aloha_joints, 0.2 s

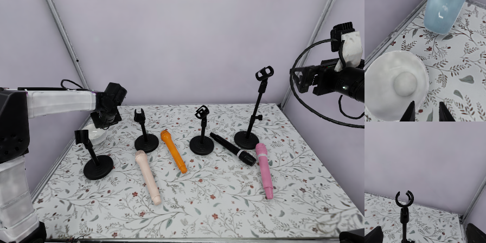R joints 9 59 63 -10 -2 -9, 357 -336 395, 98 18 -11, 20 -97 15, 92. L joints -17 113 84 -37 -37 -45, 461 367 114, 49 48 -72, 62 -78 -10, 27. Camera -91 9 579, 77 2 -64, 2 -100 -1
[-0.291, 1.976, 1.469, -0.647, -0.654, -0.783, 0.29, 0.151, 1.034, 1.091, -0.180, -0.036, -0.150, 1.00]

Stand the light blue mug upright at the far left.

[-0.208, 2.025, 1.564, -0.569, -0.506, -0.561, 0.28, 0.151, 1.034, 1.091, -0.180, -0.036, -0.150, 1.00]
